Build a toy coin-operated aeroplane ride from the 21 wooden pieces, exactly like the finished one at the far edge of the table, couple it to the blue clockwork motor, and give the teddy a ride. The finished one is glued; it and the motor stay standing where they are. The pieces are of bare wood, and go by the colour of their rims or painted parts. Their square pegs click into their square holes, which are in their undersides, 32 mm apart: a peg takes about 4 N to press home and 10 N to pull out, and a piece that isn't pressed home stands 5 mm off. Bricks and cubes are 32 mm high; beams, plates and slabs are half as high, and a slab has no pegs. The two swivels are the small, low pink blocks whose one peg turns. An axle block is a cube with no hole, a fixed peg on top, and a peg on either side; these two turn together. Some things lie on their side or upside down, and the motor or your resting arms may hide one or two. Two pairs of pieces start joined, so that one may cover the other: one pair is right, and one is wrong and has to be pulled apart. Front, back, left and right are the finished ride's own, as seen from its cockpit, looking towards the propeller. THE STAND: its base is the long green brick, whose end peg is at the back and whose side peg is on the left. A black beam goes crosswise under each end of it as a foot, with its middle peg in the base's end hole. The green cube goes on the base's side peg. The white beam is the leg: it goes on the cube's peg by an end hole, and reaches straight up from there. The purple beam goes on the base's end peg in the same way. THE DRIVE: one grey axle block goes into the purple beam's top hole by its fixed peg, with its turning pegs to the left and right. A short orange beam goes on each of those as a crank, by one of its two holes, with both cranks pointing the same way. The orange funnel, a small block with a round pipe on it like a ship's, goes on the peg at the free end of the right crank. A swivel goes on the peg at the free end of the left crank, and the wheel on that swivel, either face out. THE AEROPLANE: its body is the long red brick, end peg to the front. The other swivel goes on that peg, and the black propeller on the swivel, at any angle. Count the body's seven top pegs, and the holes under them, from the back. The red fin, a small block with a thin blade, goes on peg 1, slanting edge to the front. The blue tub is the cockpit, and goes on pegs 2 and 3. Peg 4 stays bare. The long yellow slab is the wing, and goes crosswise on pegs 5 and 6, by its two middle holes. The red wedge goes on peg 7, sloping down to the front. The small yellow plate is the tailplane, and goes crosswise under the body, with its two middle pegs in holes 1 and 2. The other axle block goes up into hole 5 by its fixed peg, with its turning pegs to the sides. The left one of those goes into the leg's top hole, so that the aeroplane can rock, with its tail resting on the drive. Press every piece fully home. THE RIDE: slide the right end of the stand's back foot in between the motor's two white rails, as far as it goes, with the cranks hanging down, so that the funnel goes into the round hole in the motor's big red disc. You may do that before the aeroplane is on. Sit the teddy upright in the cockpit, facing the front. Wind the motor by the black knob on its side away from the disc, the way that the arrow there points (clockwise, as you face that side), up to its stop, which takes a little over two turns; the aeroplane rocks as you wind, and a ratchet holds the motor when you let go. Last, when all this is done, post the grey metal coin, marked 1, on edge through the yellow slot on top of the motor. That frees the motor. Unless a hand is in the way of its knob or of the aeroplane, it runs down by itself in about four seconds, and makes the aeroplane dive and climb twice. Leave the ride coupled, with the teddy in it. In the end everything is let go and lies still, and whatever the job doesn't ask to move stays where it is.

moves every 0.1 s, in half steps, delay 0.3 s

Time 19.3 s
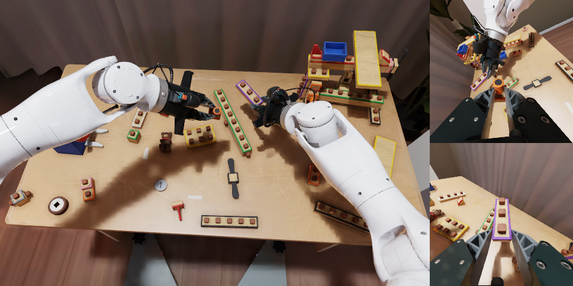C562 R532677384461559571584491554030e582626264 L499653357574565519484544412014e395602290

R521518512492516503490
R525522516494518502490
R525522516494520502490
R519520510494516502490
R509510507496508502490
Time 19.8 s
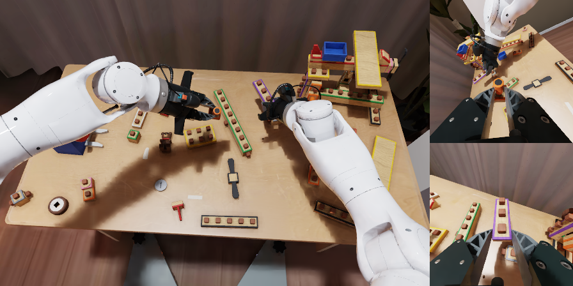C562 R541684388474564573593497536030e578630266 L499653357574565519484544412014e395602290

R508510505496506502490
R509508507496508500490
R511506509496508500490
R507504509498508502490
R511506507498508502490
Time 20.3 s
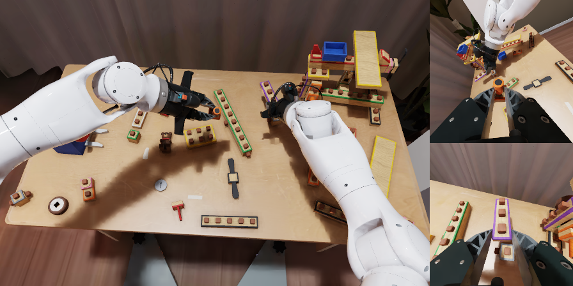C562 R546689390482567572597499525030e574631267 L499653357574565519484544412014e395602290

R508508505498508502490
R506506505498506500490
R500502504
hold
hold
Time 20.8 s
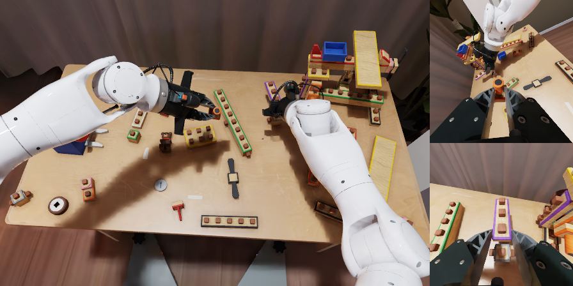C562 R548690392486568572598500519030e573632269 L499653357574565519484544412014e395602290

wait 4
R503504486
R506506473
R508510473
R508510477
R506506481502500500490
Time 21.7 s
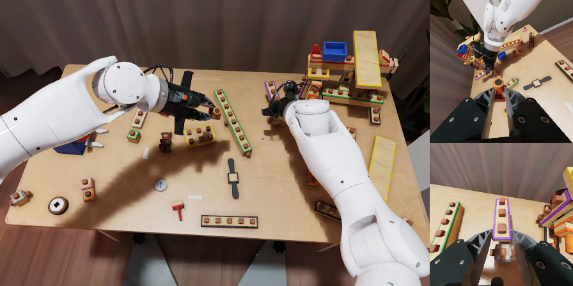C562 R548690391486568572598500519030e573632268 L499653357574565519484544412014e395602290

R506506481
R505508484
R503506488
R503508492
R504512496
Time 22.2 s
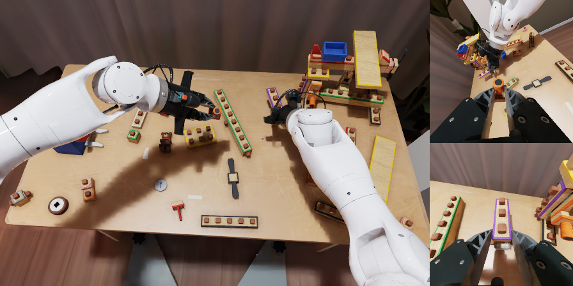C562 R549692386486568572598500519030e576634263 L499653357574565519484544412014e395602290

R502512496
R502510496
R500504498
R498502498
hold
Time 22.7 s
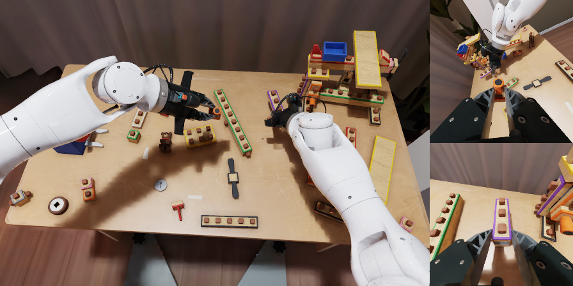C562 R550693385486568572598500518030e577634262 L499653357574565519484544412014e395602290

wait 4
R500504500
R500508498502500500490
R500512498
R500512498
R500510500
R500510500
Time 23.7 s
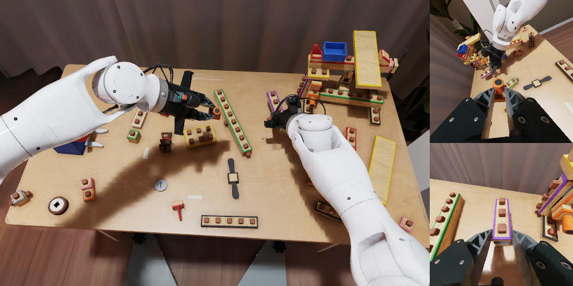C562 R550694384486567573598500519030e576635262 L499653357574565519484544412014e395602290

R500508500
hold
hold
hold
hold
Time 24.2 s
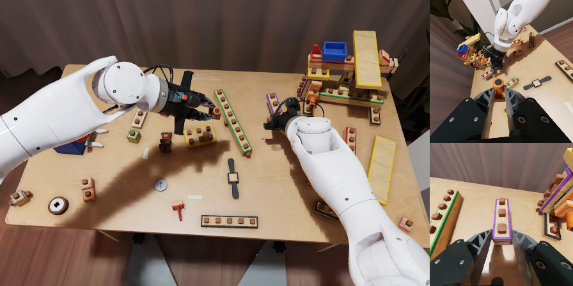C562 R550696384486567573598500519030e576635262 L499653357574565519484544412014e395602290

R500502500
R500506500
R500510500
R500512498
R500514498
R502514496
R502512496
R502514496
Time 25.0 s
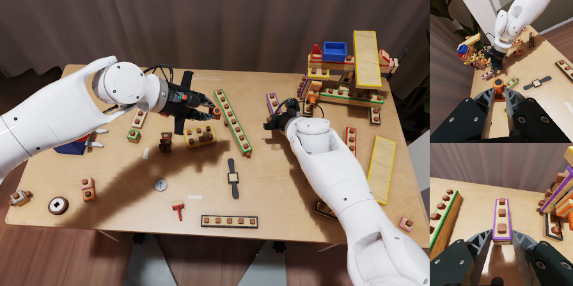C562 R550697385486566574598500519030e575636262 L499653357574565519484544412014e395602290

R501512494
R500512494
R501506494
R501500494
R500492494
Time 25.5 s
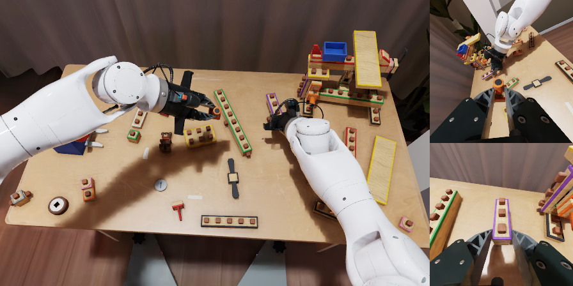C562 R550698385486566574598500519030e575636262 L499653357574565519484544412014e395602290

R502486496
R502488500
R504490504
R502494504
R502494504
R502494502
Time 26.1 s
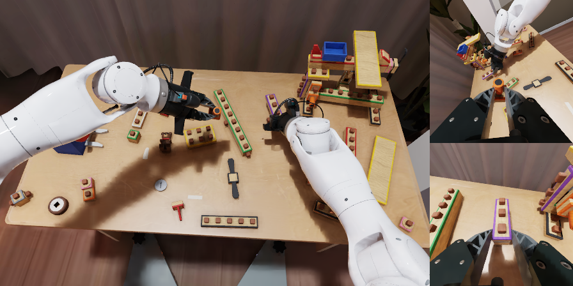C562 R549697384486567573598500519030e576635262 L499653357574565519484544412014e395602290

R502494502
R502496502
hold
hold
R500474500 L487480513
R498450498 L474458526
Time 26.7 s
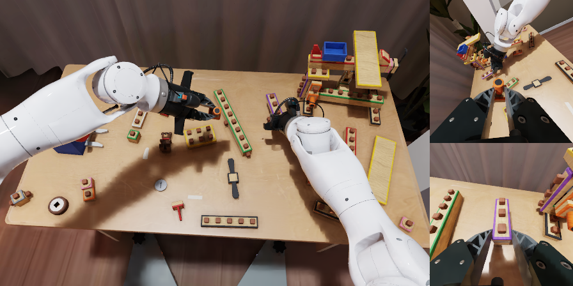C562 R549696384486567573598500519030e576635262 L499653357574565519484544412014e395601290

R485450493500490498490 L467440539
R473466484498482496490 L467438539
R470478480498480494490 L467440537
R466482479497478492490 L467440539
R464484477495476492490 L467440539
R464484477495476492490 L471440537
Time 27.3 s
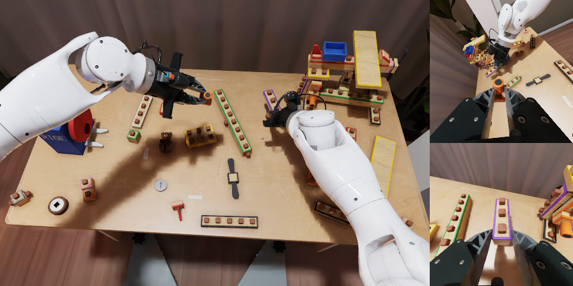C562 R546688382482569570597499526030e580632261 L493642363574565518483543411014e395597290

R457482471493472491490 L473442534
R447480464493468491490 L473442534
R443478465493466491490 L484464521
R445482464493466489490 L497484508
R445486464493464489490
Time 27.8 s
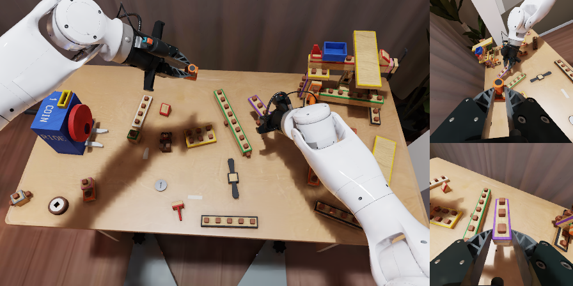C562 R536685374471574561588495547030e583628262 L484628371574565518484543411014e396592291

R445490464493464489490
R447496464493466489490
R443498465493466491490
R439506463493464491490
R441510465493464489490e481468538
